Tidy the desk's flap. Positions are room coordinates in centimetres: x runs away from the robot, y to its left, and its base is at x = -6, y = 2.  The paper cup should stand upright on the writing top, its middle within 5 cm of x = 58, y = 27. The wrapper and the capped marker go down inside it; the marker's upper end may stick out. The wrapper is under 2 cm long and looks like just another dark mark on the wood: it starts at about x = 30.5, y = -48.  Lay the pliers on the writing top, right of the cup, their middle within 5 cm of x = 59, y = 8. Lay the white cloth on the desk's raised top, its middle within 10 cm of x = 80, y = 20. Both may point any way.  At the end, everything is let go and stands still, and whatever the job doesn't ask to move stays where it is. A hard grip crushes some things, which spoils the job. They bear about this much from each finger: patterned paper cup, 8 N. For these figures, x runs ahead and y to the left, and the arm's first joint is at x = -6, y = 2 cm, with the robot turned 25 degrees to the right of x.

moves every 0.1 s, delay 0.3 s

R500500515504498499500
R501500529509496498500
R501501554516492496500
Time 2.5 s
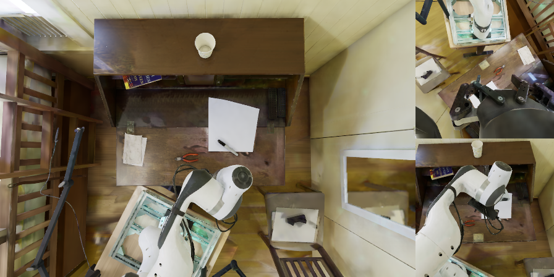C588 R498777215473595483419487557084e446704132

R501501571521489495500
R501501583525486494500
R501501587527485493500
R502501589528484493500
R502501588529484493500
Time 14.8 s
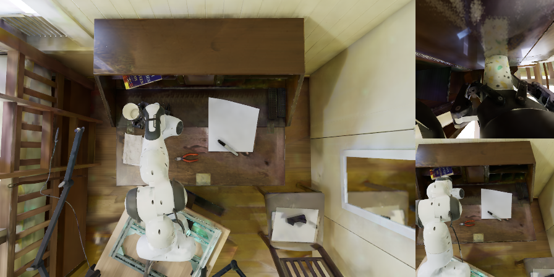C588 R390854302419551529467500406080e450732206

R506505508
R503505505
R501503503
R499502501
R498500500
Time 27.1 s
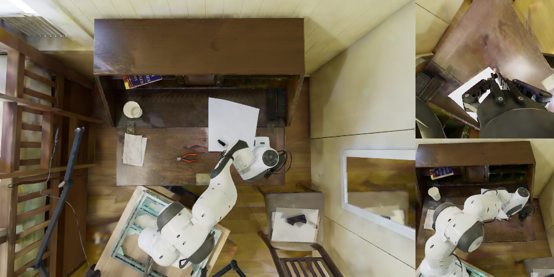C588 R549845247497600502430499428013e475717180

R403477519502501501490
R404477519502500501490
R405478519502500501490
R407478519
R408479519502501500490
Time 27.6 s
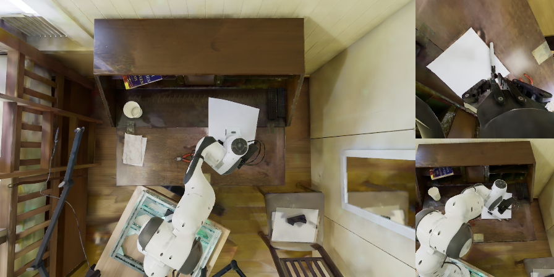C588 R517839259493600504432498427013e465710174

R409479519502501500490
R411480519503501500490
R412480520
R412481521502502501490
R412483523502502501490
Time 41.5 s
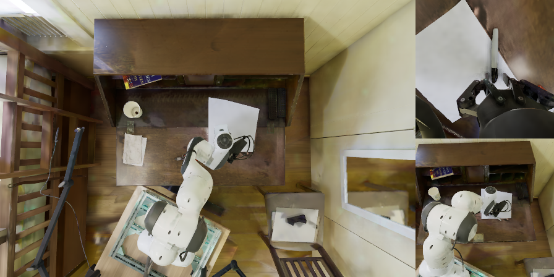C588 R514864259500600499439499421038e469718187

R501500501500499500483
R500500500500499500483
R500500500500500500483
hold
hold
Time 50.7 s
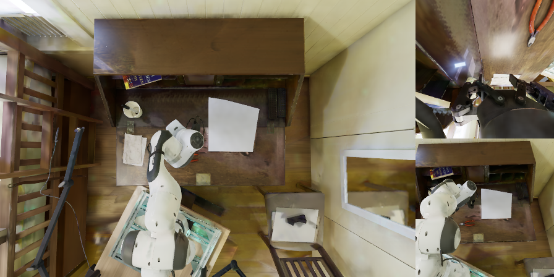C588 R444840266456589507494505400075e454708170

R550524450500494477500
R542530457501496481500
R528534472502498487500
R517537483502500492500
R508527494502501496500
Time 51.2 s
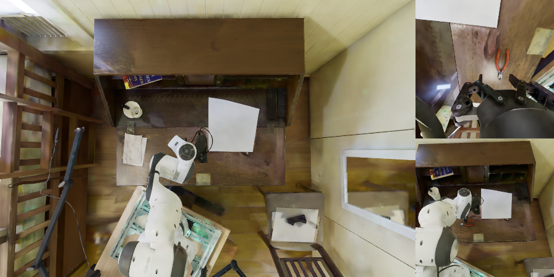C588 R466851245491600498510499401075e453706163

R504516500502502498500
R503506504502502499500
R503499505503502499500
R504497506503503499500
R504496506503503499500
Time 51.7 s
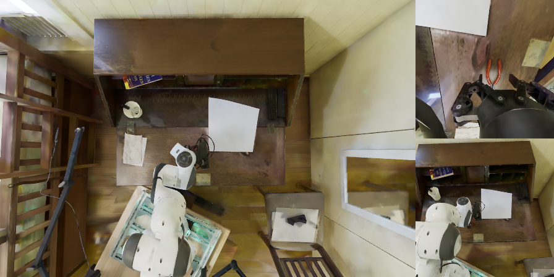C588 R471862238500600497513497401075e455707167

R503497504
R502498502
R501498501
hold
hold
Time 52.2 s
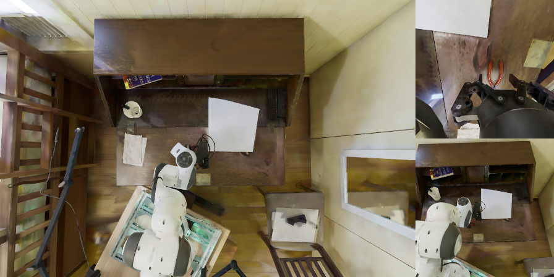C588 R471862239501600499511499401075e456707168

R498499499
R498499499
R498499499
R498499499
hold
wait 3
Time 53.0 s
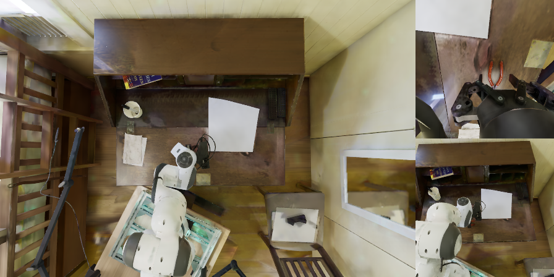C588 R472861240501600500511500401075e456707168

hold
hold
hold
hold
R503505499
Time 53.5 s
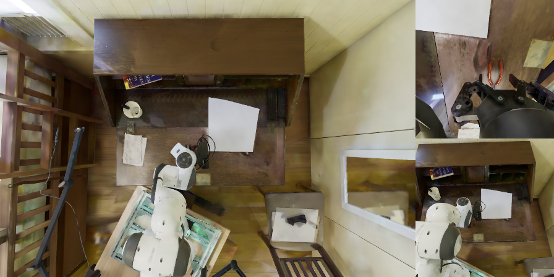C588 R471861239501600500511499401075e456707168

R505508498500501501500
R505509498
R504512500
R502514501
R502516502
R501517502
R502518503
R502515503
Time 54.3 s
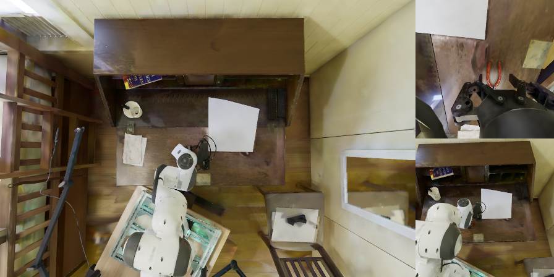C588 R472863238501600500510500400075e456707168

R502512503
R502509504
R502507504
R502506504
R503504504499500500460
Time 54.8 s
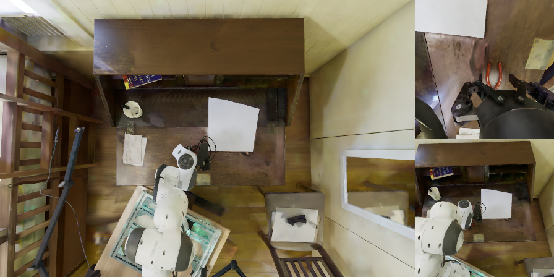C588 R472866238501600500510500400075e457709172

R503503503500500500460
R502502502500500500460
R501501499500500500460
R500503495499500500460
R500504493498500500460
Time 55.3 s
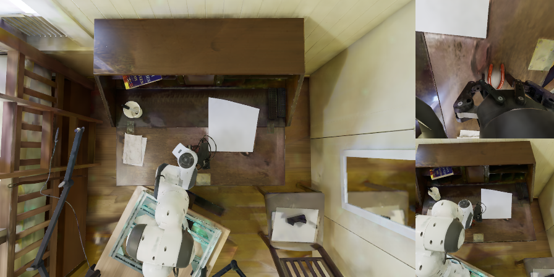C588 R472867239501600500509500400057e458709174

R500504493498500500460
R500504493498500500460
R500504493
R500504493
R499490497
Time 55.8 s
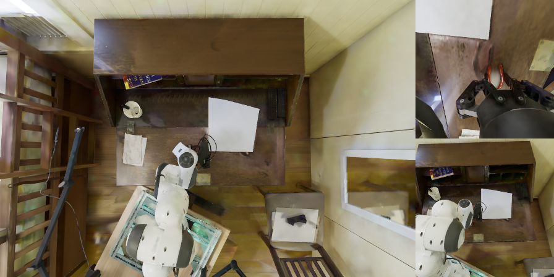C588 R473867240501600501509501400048e457709173

R497476500
R494460508
R491444517499502500490
R483438532500505500490
R475439543500508500490
R466453558500512500490
R461467568499515501490
R459480576499517501490
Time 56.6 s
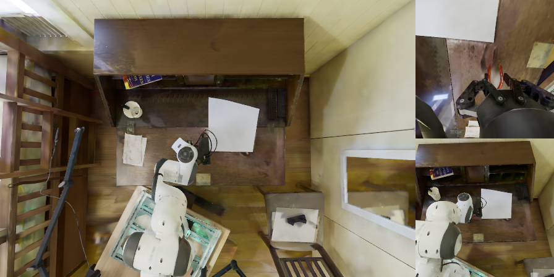C588 R473856247501600500508499400048e456707169

R460490581498518501490
R462497584497518501490
R463501585497518500490
R466508578497516500490
R469515570498514500490
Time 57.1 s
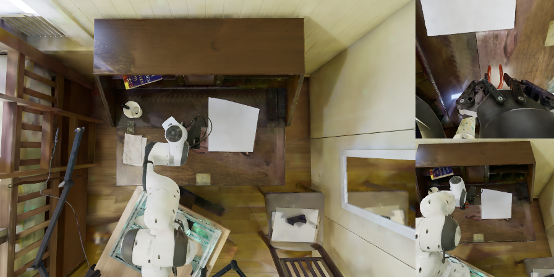C588 R461845271500600502491502400048e454710175

R475528553498510500490
R481538540498507499490
R487538526497504499490
R490534519498503499490
R492525515
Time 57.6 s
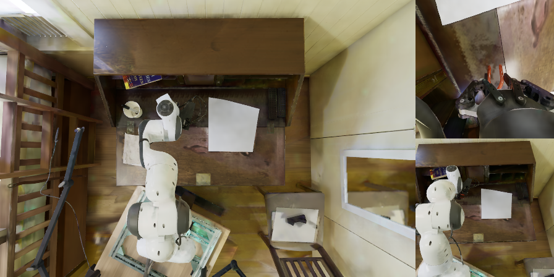C588 R451850296499600501475501403048e455721194

R493519512
R494509509
R494501507
R494495506
R494494505
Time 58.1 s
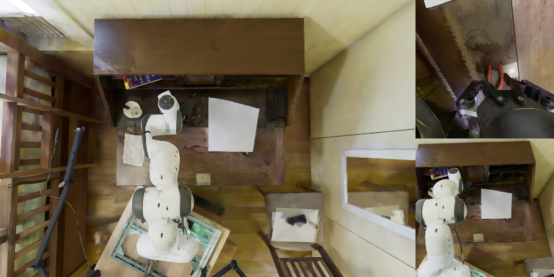C588 R449864300499600498473497404048e455730204

R494494503501501498516
R496495501501500499516
R499496500501500499516
R501497498500500500511
R503498497
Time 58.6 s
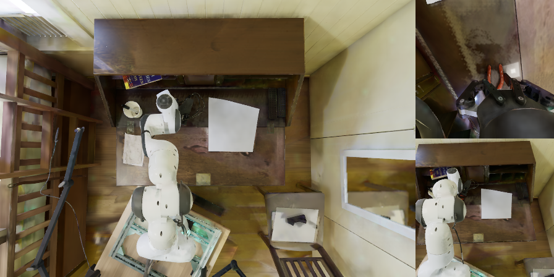C588 R447864302500600499472499404054e454731205

R502498497
R501498497
R500499496
R499499496
R499500496
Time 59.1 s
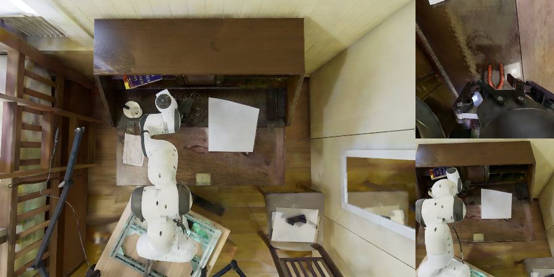C588 R448864303500600499472500404065e454731205

R499500496
R499500496
R499500497
hold
hold
hold
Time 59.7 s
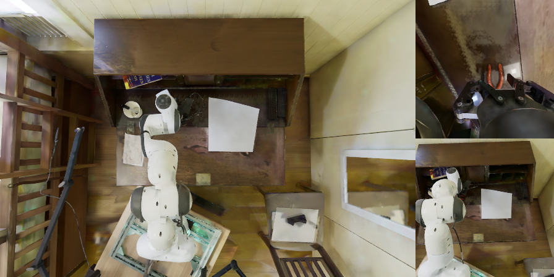C588 R448864302501600499472499404065e454731205

hold
R500486500
R500472499
R499455489
R499444480
R494443463
R489446450
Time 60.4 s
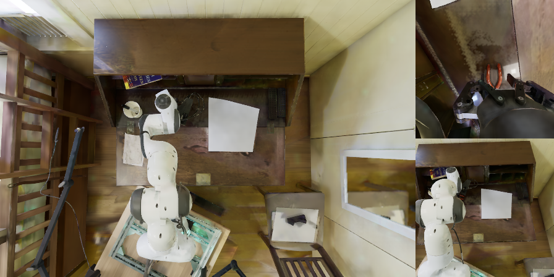C588 R448860302501600499472499404065e454729202

R469460444500497501500
R452472444500495501500
R433486449500494500500
R422496455500494500500
R419504463501495500500
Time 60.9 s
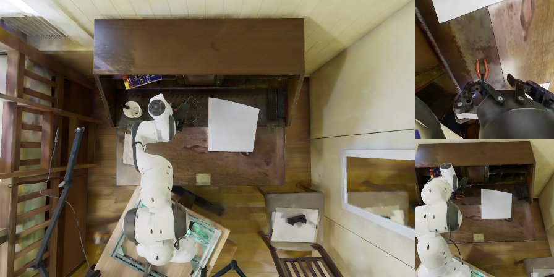C588 R442841288501600499474499403065e451716187

R421509469502496500500
R426515475503496501500
R430519478503497500500
R441528484503497500500
R449537489503498500500
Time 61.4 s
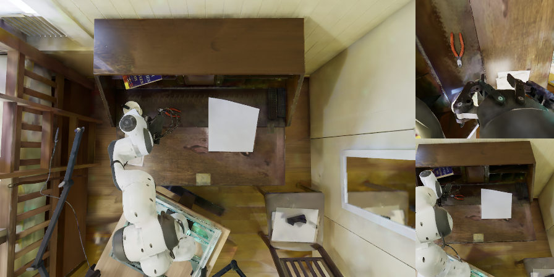C588 R412842271501600496483497401065e445712179

R464544497
R476548503
R486537508
R491524511
R494512512
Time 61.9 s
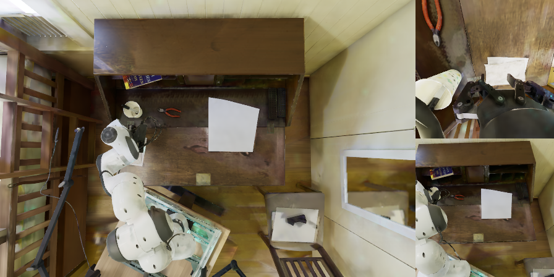C588 R396851263502600497488498401065e441713182

R494504514503501501500
R494502514503501501500
R495502514503501501500
R495503511
R496503507
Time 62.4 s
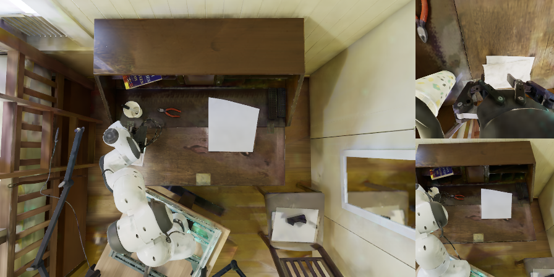C588 R394858263501600497488497401065e440716187

R497503504
R498502502
hold
hold
hold
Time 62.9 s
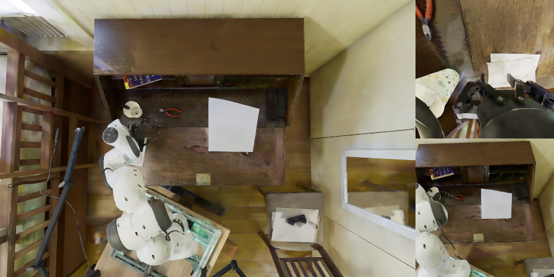C588 R393858266500600499487499401065e439717188

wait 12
R501508499500501499500
R502516499
R502525499500502500500
R500532499500503500500
R499527500
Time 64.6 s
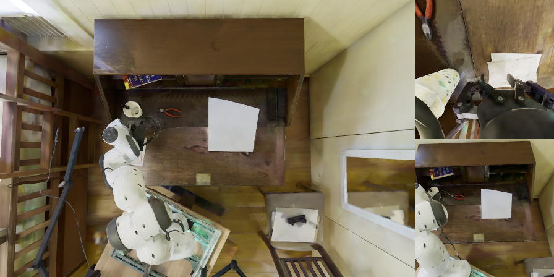C588 R393859266501600499487500401065e439718189

R498520500
R497511501
R497506502
R497505503500500501460
R497505503500500501460
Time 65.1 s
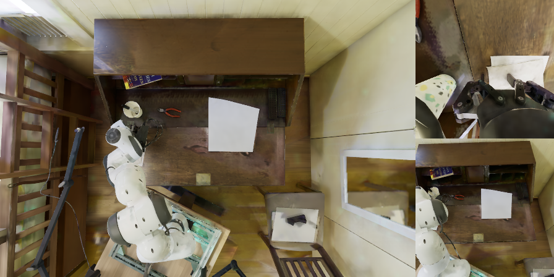C588 R394866265501600499485499401065e438720192

R498505502500500500460
R499507501499500500460
R499509497499500500460
R499511493498500500467
R499513490497500500477
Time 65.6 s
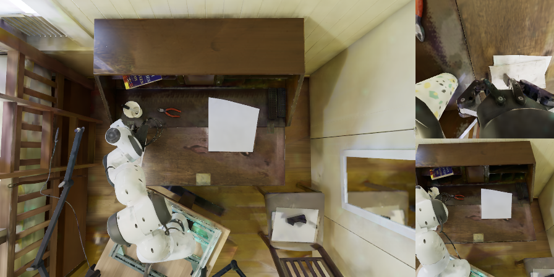C588 R393865267501600501484501401038e438720192

R500512490497500500487
R500512490497500500491
R500512490497500500491
R500496488497500500491
R499481486
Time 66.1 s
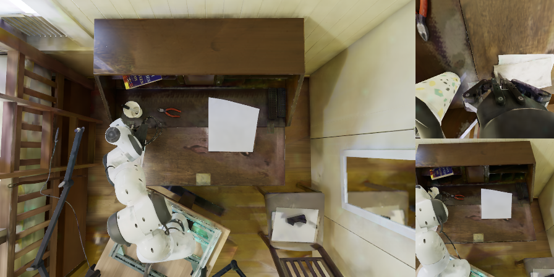C588 R393864268500600501484502401009e438720192

R500461485
R501442484
R506426489499499500491
R513419492500498500491
R523414500502496500491
R529412506502495500491
R535411513503494500491
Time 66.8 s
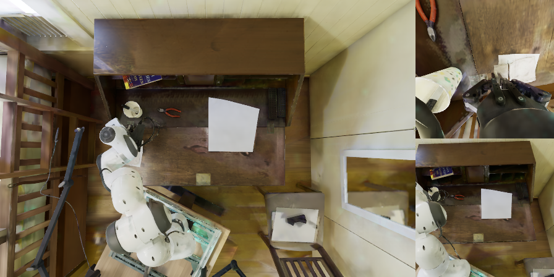C588 R392852267501600501483501401009e439715185

R537411519503494501491
R536412525503494501491
R535413528504493501491
R531415533505493501492
R528417536506493502492
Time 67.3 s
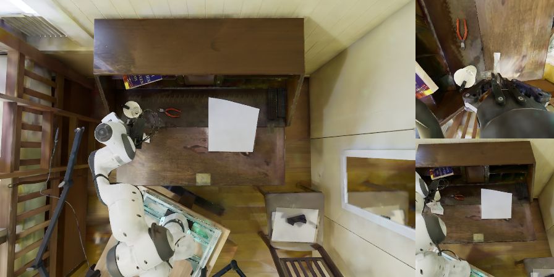C588 R403818275502600508486508401009e443707168

R523419542507493502492
R519422547508493502492
R513426555511493502492
R508430561512493501492
R503436569514493501492
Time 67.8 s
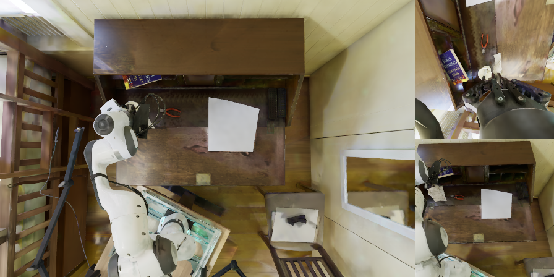C588 R414789290501598520491520402009e445706163

R499441576516493500492
R498451583518493500492
R497459588519493500492
R498478588519494500492
R499493587518495501492
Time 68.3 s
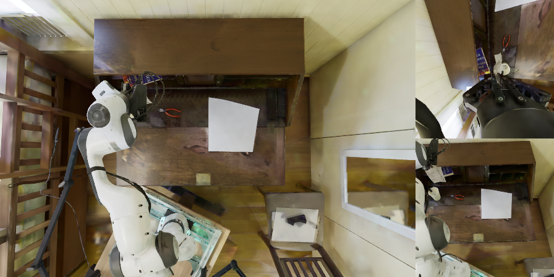C588 R415766310499593537495537407009e446708169

R500509583517496501492
R502518580517497501492
R502523571515498501492
R502524563512499501492
R501525556510500501492
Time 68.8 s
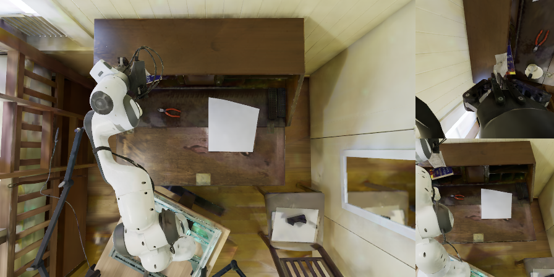C588 R415761338497581558499558419009e446715184

R501524553509500501492
R501524552508500501492
R502525551508500502492
R503526552508501502492
R504526553508501501492
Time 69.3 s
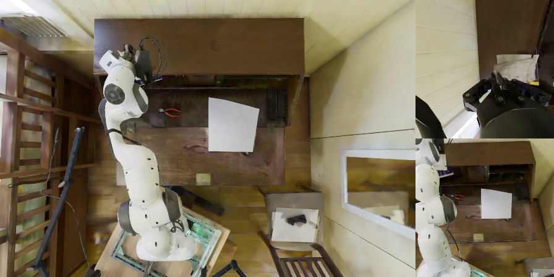C588 R415773358496573569500569427009e446726199

R505527553509501501492
R505526554509501501492
R505525552509501501492
R506523550509501501492
R506513538507501501492
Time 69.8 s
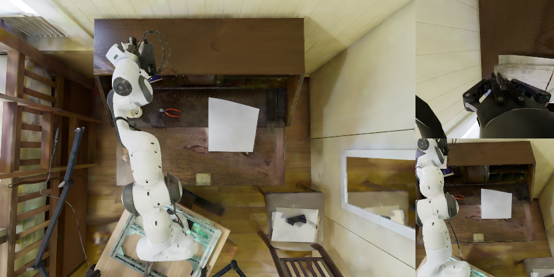C588 R415786373495567574500574432009e444740211

R507503527506500500492
R508497517504500499492
R509497511
R509497508501500499524
R510497506501500499524
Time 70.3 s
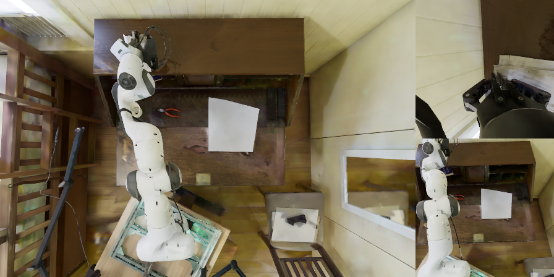C588 R414794385494562578497578438009e442758220

R509498504500500499523
R508498502499500499513
R506498501499500500505
R503498500
hold
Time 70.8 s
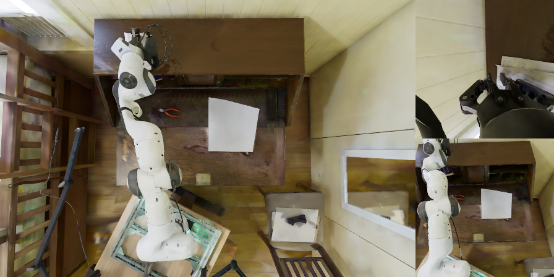C588 R415793387494560580498580440031e442762221

R499501498
R498502498
R498502498
R498501498
R498501498
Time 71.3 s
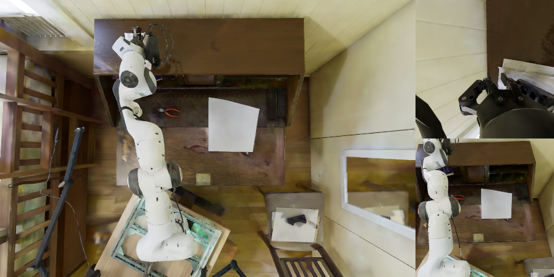C588 R417792387495561579498579439033e442762222

R499501498
hold
hold
hold
R500498499
R500498499
